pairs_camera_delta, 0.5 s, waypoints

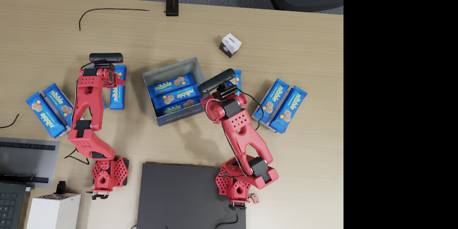R 93 -19 569, -11 2 99, 43 90 3, 26. L -192 -100 675, -1 1 100, -100 -3 -1, 49. Camera 700, 0 -25 -97

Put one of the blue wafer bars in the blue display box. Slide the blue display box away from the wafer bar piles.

R: position x=-55 y=-3 z=+11 rotation rx=-3.7 ry=-1.1 rz=+6.5 grip=-1 | L: position x=-5 y=-7 z=+18 rotation rx=+0.1 ry=-0.1 rz=-1.4 grip=-1
